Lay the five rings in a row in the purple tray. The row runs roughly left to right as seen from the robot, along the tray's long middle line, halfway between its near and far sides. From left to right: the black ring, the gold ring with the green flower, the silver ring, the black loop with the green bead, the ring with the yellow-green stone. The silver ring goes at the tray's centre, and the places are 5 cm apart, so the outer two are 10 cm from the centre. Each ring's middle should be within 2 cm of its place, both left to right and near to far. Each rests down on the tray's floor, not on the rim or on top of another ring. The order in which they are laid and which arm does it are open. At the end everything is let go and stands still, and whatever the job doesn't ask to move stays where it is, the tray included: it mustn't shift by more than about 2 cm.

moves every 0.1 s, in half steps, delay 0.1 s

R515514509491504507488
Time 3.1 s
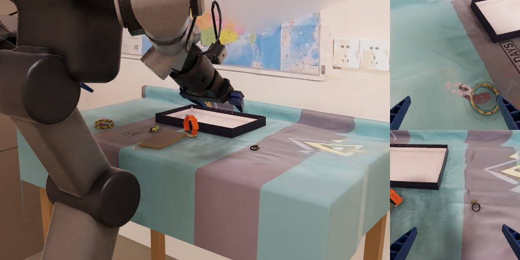C515 R518567553541558570586501449101e492500447 L411568636565558549560502420101e352513539

R530528519481508515489
R554540547470512523469
R572554560461518531475
R589556572458522530462
R595556576459526529473
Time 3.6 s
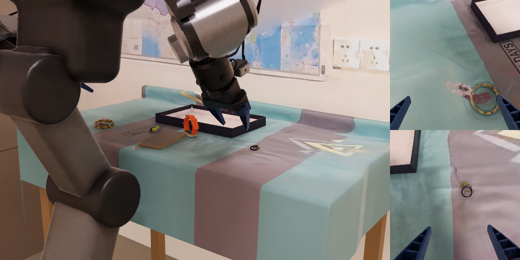C515 R528581557532584544577504437061e511509462 L411568636565558549560502420101e352513539

R575548563470522521476
R553542548481516512488
R523534523489508506494
R506524511
R498512501
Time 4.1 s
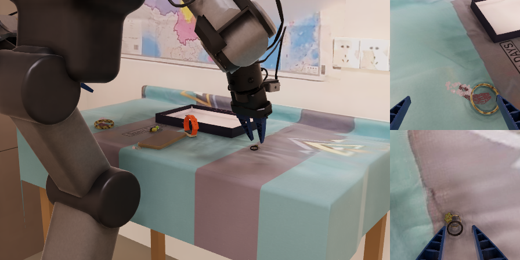C515 R542592568524595521567500426031e522517489 L411568636565558549560502420101e352513539

R500504500
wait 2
R497504500
R496506501500502500500
R494510499500504500500
R494510499500506500500
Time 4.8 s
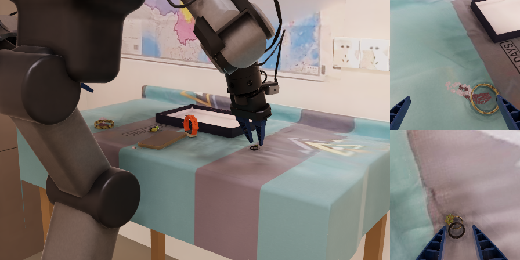C515 R541594568524595521566500425030e521517490 L411568636565558549560502420101e352513539

R493512498
R492510499500504503500
R496512498
R499512498
R499508498
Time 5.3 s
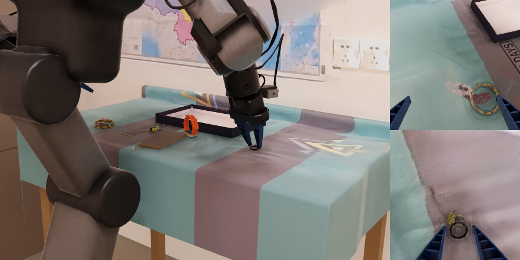C515 R540596568524595520564500423030e520519491 L411568636565558549560502420101e352513539

R497506500
R497506500
R499506498
R499506498
R499506498
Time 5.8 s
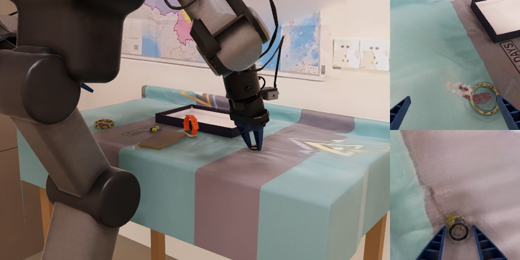C515 R540597568524595520564500423030e519519491 L411568636565558549560502420101e352513539

R497506500
R499506498
R500500500
hold
hold
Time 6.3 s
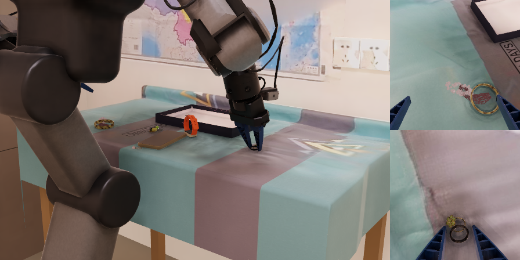C515 R541598568524595521564500423030e519519491 L411568636565558549560502420101e352513539

hold
hold
R499502498500500500486
R498502497500500500486
R498500497500500500492
R498500497500500500495
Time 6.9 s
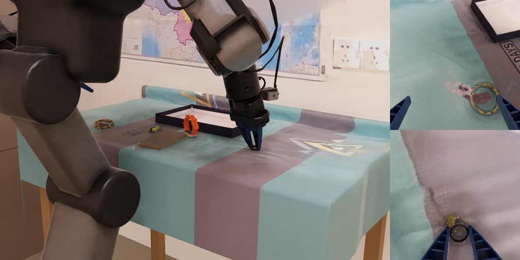C515 R541598568524595520564500423022e520519491 L411568636565558549560502420101e352513539

R497476500500500500495
R498450501500500500495
R480438543507486499505
R458438583512472499500
R439460611514464499500
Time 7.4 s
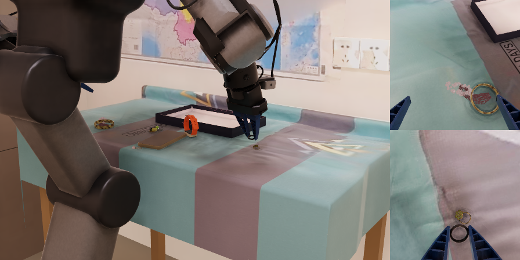C515 R537589572523595523569501427022e521518493 L411568636565558549560502420101e352513539

R432484621517460499500
R431496623517460499500
R434498620516462498500
R432496621518462494500
R431496620519464492500
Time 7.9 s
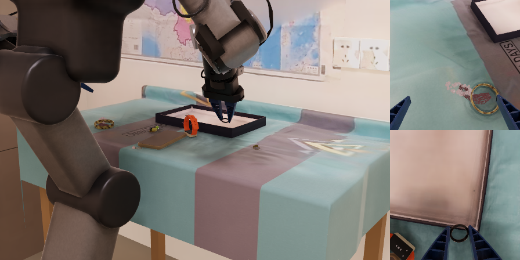C515 R520586602512590543590508457022e519520509 L411568636565558549560502420101e352513539

R430496618519464492500
R433496619521464491500
R431496620523466490500
R433496619523470490500
R433508613523472490500
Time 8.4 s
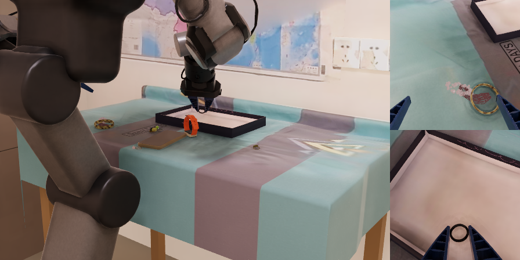C515 R503586633502579561599506489022e512520526 L411568636565558549560502420101e352513539

R437518611524474489500
R459538568515484493500
R481550530505494496500
R498542507e487488525
R495524504e498488517
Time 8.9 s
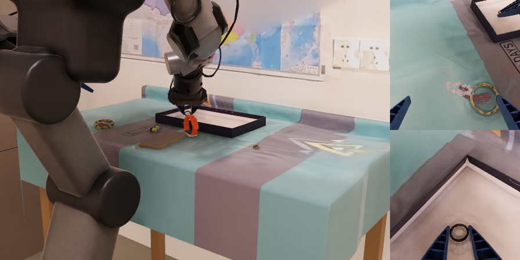C515 R492594651497570571600501504022e502518541 L411568636565558549560502420101e352513539

R501508504
R500502500
hold
hold
hold
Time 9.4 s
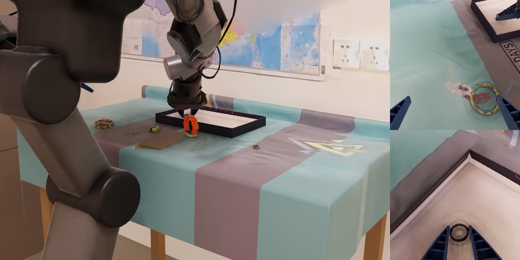C515 R492596651497570571600500504022e502516543 L411568636565558549560502420101e352513539

hold
R498498501501500502514
R500498500501500502511
R503474495500500500506
R507450489497500500500
R533452451488496497500e576484464
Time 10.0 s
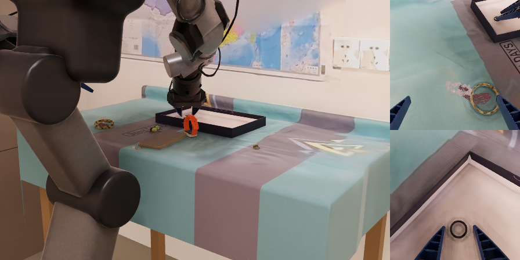C515 R492592650497571571600500504033e505516540 L411568636565558549560502420101e352513539

R558466412478492494500e596474448
R576484390474490490500
R574494386474490493500
R573504382474488493500
R577502384474488493500
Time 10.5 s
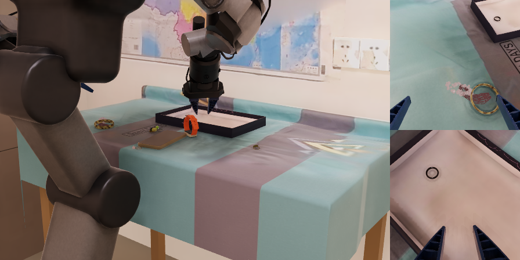C515 R507587626496584554599497512033e525510528 L411568636565558549560502420101e352513539

R576502382474488493500
R576500382474488493500
R573502382473488495500
R574502384473486495500
R576502382476486496495
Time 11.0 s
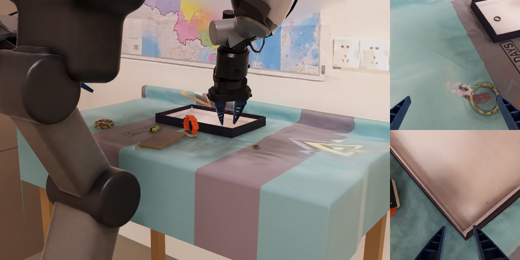C515 R526588595496595531597496525033e538500514 L411568636565558549560502420101e352513539

R576502382476488496495
R564514399478492497500
R549522423483492498500e502498473
R526526459492496499500e496510485
R509524485
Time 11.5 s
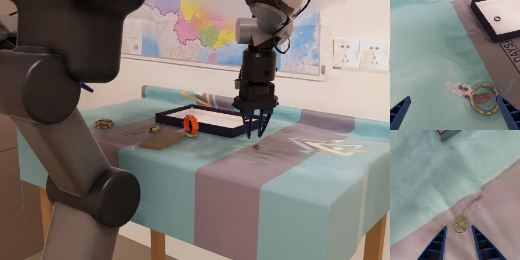C515 R541591571496599513593499536028e542493504 L411568636565558549560502420101e352513539

R500512500
R499504498
R500502503
R500500503
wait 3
R501508502500520500500
R503514500500540500500
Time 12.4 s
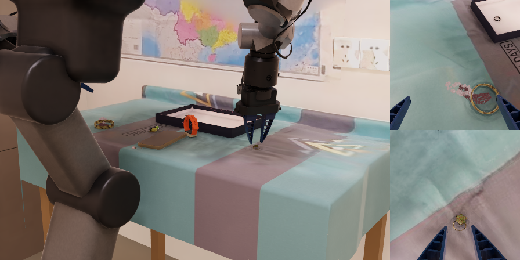C515 R541594570497599513595499532028e541495504 L411568636565558549560502420101e352513539

R499518498501532502500
R499520498501520502500
R500516497498510501500
R499510498
R500504500
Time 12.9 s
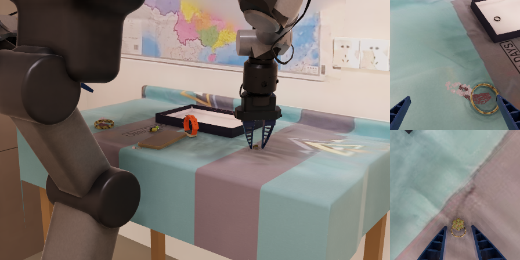C515 R542598570499599513599500513028e540497504 L411568636565558549560502420101e352513539

hold
R500502500500500500484
R500502500500500500484
R500502500500500500492
R500502500500500500495
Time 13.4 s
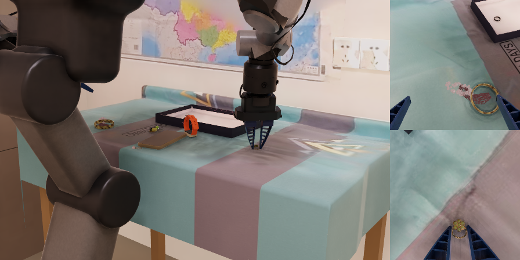C515 R542598570498599513599500513018e540497504 L411568636565558549560502420101e352513539

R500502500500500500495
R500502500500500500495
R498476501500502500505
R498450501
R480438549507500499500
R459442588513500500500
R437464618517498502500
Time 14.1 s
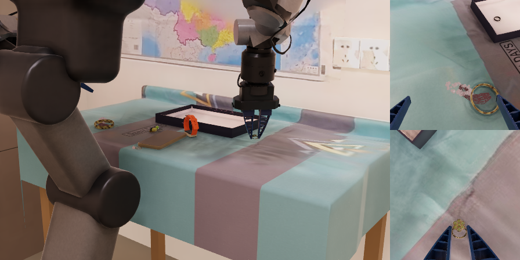C515 R537588577498599517599500511014e540496508 L411568636565558549560502420101e352513539

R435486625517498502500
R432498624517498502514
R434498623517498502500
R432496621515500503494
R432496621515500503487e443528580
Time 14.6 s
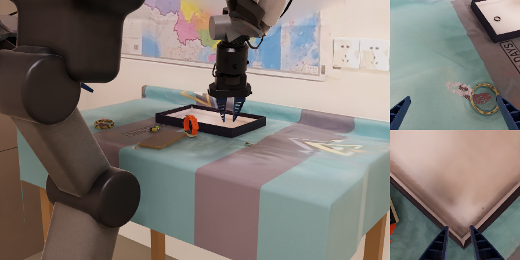C515 R521587609497595531599500512021e532502526 L411568636565558549560502420101e352513539

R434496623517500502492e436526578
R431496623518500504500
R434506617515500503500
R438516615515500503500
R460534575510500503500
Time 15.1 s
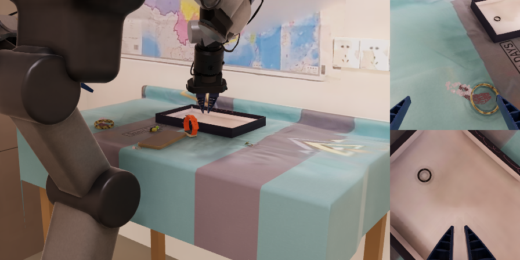C515 R506588636495590543599500513013e517506543 L411568636565558549560502420101e352513539

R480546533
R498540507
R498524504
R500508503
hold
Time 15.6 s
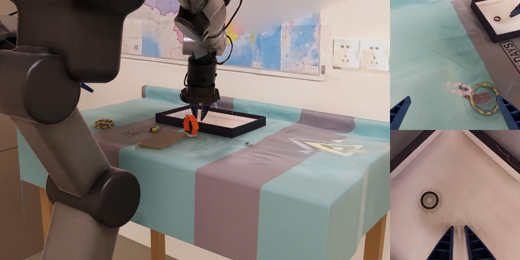C515 R502597643494589545599500513013e505506553 L411568636565558549560502420101e352513539

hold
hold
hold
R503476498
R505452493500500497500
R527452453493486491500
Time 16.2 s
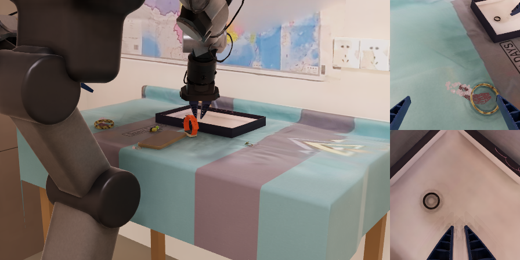C515 R503591643495589546599500512013e510505549 L411568636565558549560502420101e352513539

R547464410483476488500
R565486388479472486505
R564500384480468485505
R563508379479468486506
R563508379477468487500
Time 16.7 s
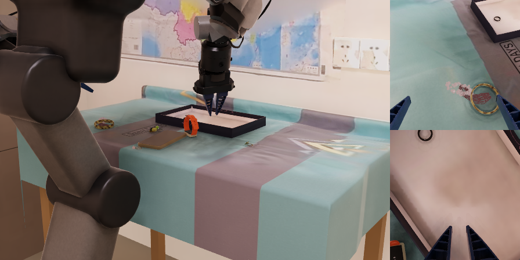C515 R515587619496595530593492536017e526502537 L411568636565558549560502420101e352513539

R563506379477466490500
R563506379478466492500
R566506380478468492506
R565506378477468493506
R552516401482474496500e516494452
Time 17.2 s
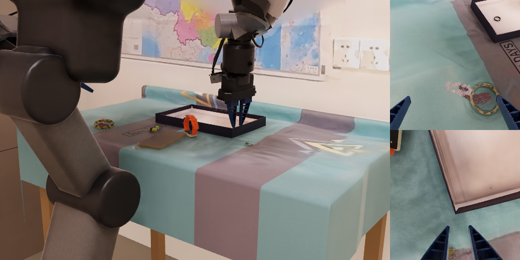C515 R532588589498599510576495565024e537497523 L411568636565558549560502420101e352513539

R539526424486480498500e506506465
R516528459492490499500
R508524484
R498514497
R498506497
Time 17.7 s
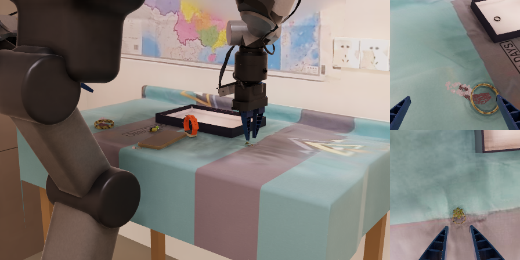C515 R538593576500600501568499574025e539497516 L411568636565558549560502420101e352513539

hold
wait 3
R498510504500490500500
R496516508500482500500
R496518508500486500500
R501516507500490500500
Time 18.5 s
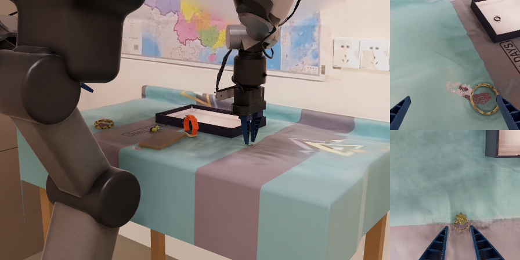C515 R538596576499600501562500579025e538498517 L411568636565558549560502420101e352513539

R501512504
R500506503
hold
hold
R500502503500500500487
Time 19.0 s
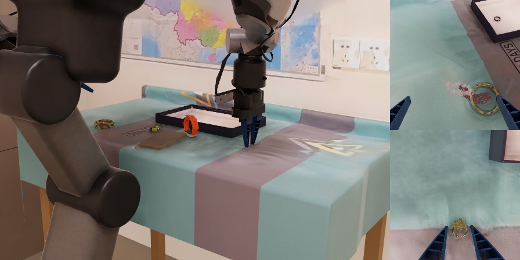C515 R538598577499600501559500581026e537499519 L411568636565558549560502420101e352513539

R500502503500500500487
R500502500500500500492
R500502500500500500495e504492502
R500502500500500500495e504492502
R502502499500500500495
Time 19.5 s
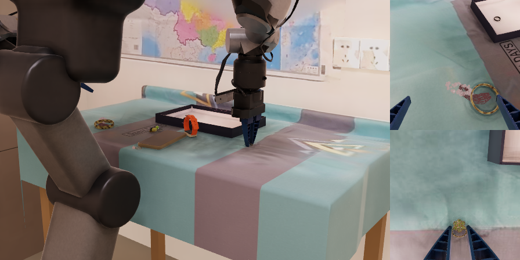C515 R538598577499600501559500581018e537498519 L411568636565558549560502420101e352513539

R500502497500500500505
hold
R499480498
R498456501
R482440539510512503500
R466438577518524504500
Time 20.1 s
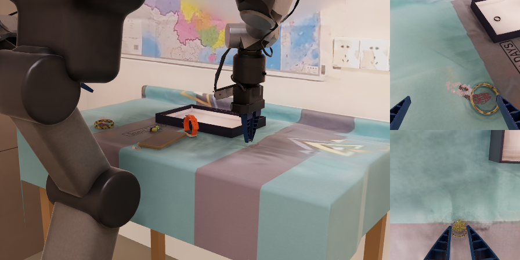C515 R537593578499600501561500580018e538497519 L411568636565558549560502420101e352513539

R449462601522530506500
R441484612523532507500
R435496615523534510500
R439496614524536512500
R439496614524534514500
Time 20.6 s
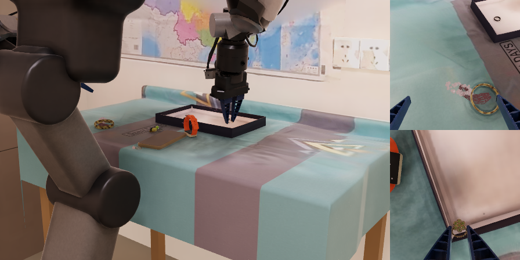C515 R523587604496598521582491557018e533500528 L411568636565558549560502420101e352513539

R439496614522534516500
R438494615522534516500
R436494613524532517500e435528551
R440508605522528518500e428526551
R443524596519526518500
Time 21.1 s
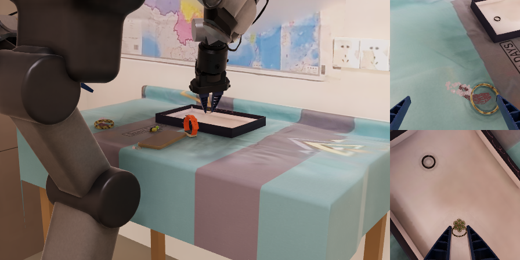C515 R507587636492589545597496525018e519506541 L411568636565558549560502420101e352513539

R466538557510516510500
R484540525504506505500
R499532506
R501520504
R501506504
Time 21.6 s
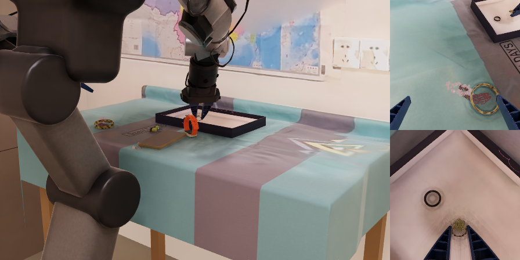C515 R502596643491586550598499518018e507509548 L411568636565558549560502420101e352513539

hold
hold
hold
hold
R501498502501500502514 L509504495493500511500
R501498502500500500511 L519508492487502523500
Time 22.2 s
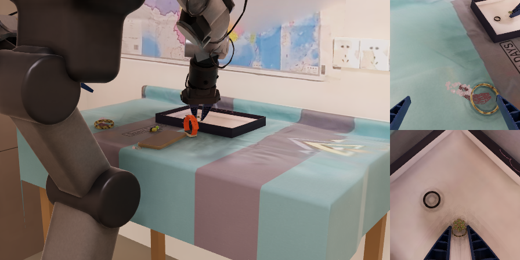C515 R502596643491586550598500518020e507508548 L411569636563560549560502420101e352513541

R502478493500500500506 L539506488483506534491e489520557
R505456486 L547508486478508540491e495536591
R517434464500504500500 L558508483475512545487
R528420445500508500500 L563506484473512547491
R551442422499514498500 L575504485473516544487e493468780
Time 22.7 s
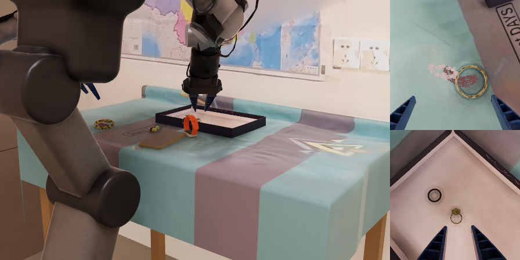C515 R505583637493586550599500514028e517509539 L421574630534590527555504417085e356518569

R568470409499522498500 L578510482472518545491e500380848
R578490398497526500500 L567526473472526555483e577348836
R576492400500526500500 L563526484478528560487e662364762
R579492400500526500500 L575524489495532542481e670418656
R577494397500526500500 L593520493508538524487e656464579
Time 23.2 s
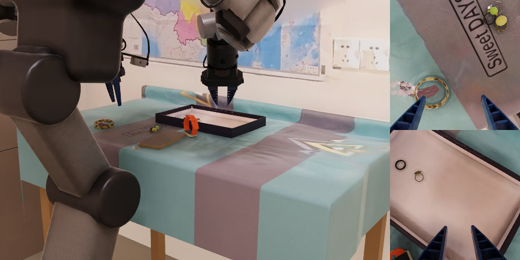C515 R522577616503586550600500493028e530508518 L440578622510599503540499408063e369507618

R578492398500526500500 L598522479512538506482
R576492400500526500500 L594526467510536500487
R579490400502526499500 L582528469510532500484
R578492398502526499500 L573528473510528500490e580492498
R576494400502526499500 L551530478507522499490e562482505
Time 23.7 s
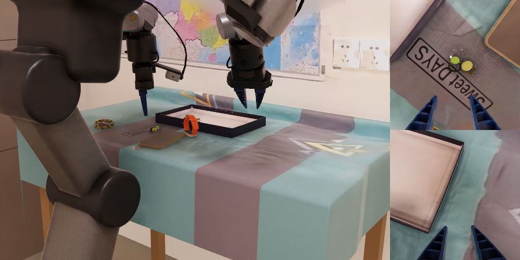C515 R542574591516586549595500469028e535503494 L463585616506599510510509401035e398506625

R572492403503526498500 L536526487507518499494
R553496425502518499500 L513524495503508500500
R538500445500512500500 L503518498
R519498475500506500500 L498510501e507484509
R504500489 L499504498e509482511
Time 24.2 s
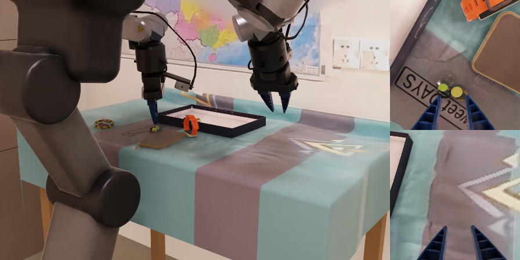C515 R557573573525584548589500454028e536495478 L469591614507599512501512401028e406505625

L499498506
hold
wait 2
L499502498499486496500
L496504498498472494500
L493506498495454491500
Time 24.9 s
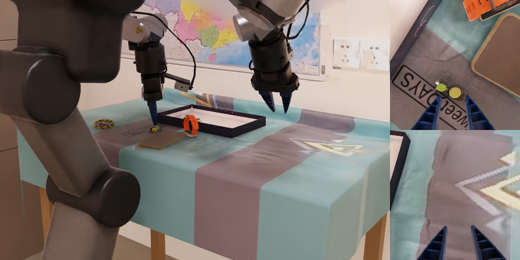C515 R557573572525584547588500453028e536494477 L468591613508599513511512401028e405504626

L493508498492438486500e474508500
L490510497492434486500e469512496
L489508499492434486500
L490508497493450491500
L493506501493468495500
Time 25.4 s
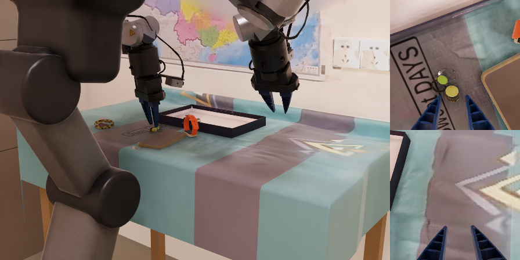C515 R557573572525584547588500453028e536494477 L467593613513598512560502420028e399507624

L497502500498484497500e481526479
Le488522481
L501502494
hold
hold
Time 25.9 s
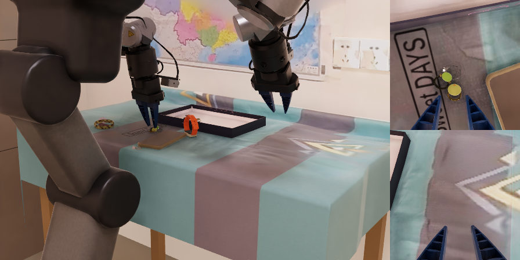C515 R557573572525584547588500453028e536494477 L466593613513598511568499427028e396511621

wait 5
L500502500
L500506500
L500508500
L502510499e494522479
L500508497e492526476
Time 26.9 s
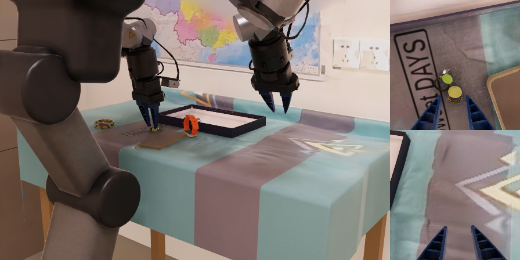C515 R557573572525584547588500453028e536494477 L466594613513598512568499427028e396512621

L498508494
L500506500
L500508500
L502508499e496514485
L502508499e496516482
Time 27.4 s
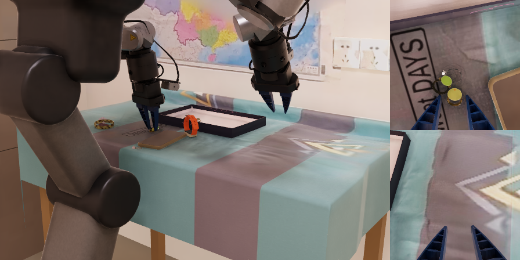C515 R557573572525584547588500453028e536494477 L466596613513598512568499427028e395515618

L499506498
hold
L500502500
L500502500
L500504500e497510487
L502504499e496512485
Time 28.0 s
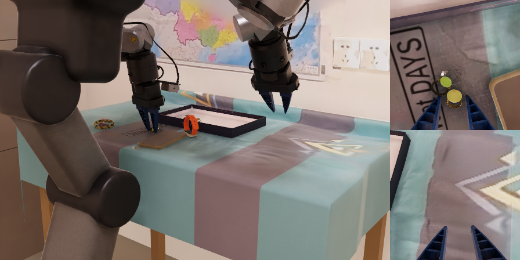C515 R557573572525584547588500453028e536494477 L466597613514598512568499426028e395517615

L499504498
L499504498
L500500500
hold
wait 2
L499500498500500500484
